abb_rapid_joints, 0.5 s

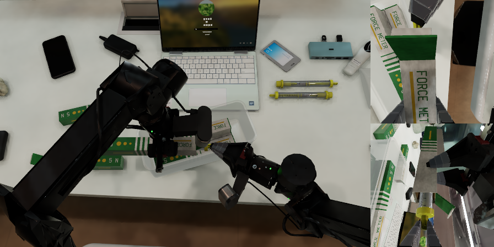R joints 38 89 27 63 -26 -91, 284 -1 172, 46 89 -2, 1 2 100, 8. L joints -33 104 105 -86 8 56, 285 97 180, -1 -16 -99, -100 -2 2, 32. Camera 3 4 850, 45 9 -89, 5 -100 -7
T_ROB_R: MoveAbsJ [37.7,89.0,26.5,62.9,-26.1,-90.9], vmax, fine, tool0;
T_ROB_R: g_MoveTo 7.6;
T_ROB_L: MoveAbsJ [-33.2,104.3,105.4,-85.9,7.8,55.7], vmax, fine, tool0;
T_ROB_L: g_MoveTo 31.8;

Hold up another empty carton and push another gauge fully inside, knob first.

T_ROB_R: MoveAbsJ [42.6,93.7,30.2,64.0,-20.8,-90.8], vmax, fine, tool0;
T_ROB_R: g_MoveTo 1.4;
T_ROB_L: MoveAbsJ [-33.2,104.3,105.4,-85.9,7.7,55.7], vmax, fine, tool0;
T_ROB_L: g_MoveTo 27.0;
